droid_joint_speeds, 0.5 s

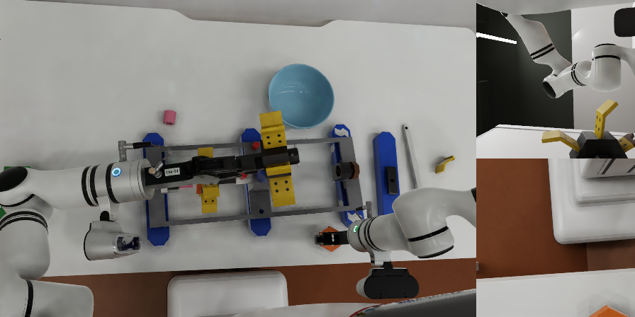R joints 64 93 -6 99 -129 47 -69, 176 -153 36, 0 0 -100, 1 100 0, 47. L joints -24 -105 -85 -22 43 -114 218, 270 89 349, 7 -95 29, 3 -29 -96, 22. Camera 153 197 892, 23 -17 -96, -5 -98 17

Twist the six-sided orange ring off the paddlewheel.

[-0.04, 0.06, -0.05, -0.12, -0.03, -0.07, -0.01, 0.97, 0.00, 0.00, 0.00, 0.00, 0.00, 0.00, 0.00, 1.00]
